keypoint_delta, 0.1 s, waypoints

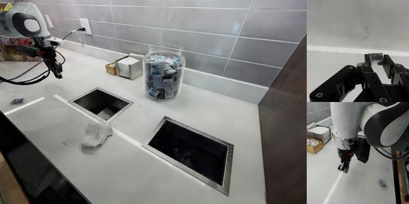R -562 340 692, 0 100 0, -87 0 49, 27. Camera 399, 2 60 80, 100 -3 0

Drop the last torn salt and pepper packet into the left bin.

R506495497476501514524501488
